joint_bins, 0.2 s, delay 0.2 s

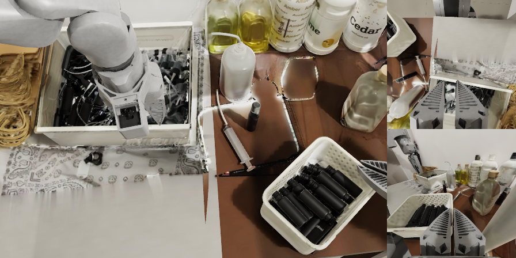R joints -105 -30 42 -115 26 -11 57, 332 -361 100, 67 53 -52, 59 -80 -6, 5. L joints -56 35 120 -107 5 -16 -58, 459 42 144, 8 -10 -99, -6 99 -10, 32. Camera 67 -3 894, 44 -5 -90, -11 -99 0

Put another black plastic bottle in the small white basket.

128 128 128 128 128 128 128 2 138 124 128 170 157 82 155 72
